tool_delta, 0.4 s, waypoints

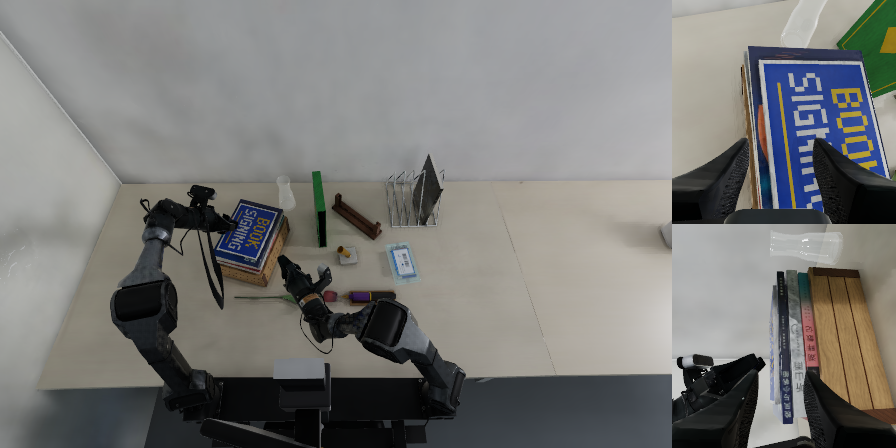R -137 905 429, -54 11 83, 8 99 -8, 36. L -313 873 546, 39 82 42, 89 -22 -40, 51. Camera 1043, 1 85 53, 100 -1 0

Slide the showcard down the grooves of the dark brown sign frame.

R494503503503501503499 L500500500500500500499
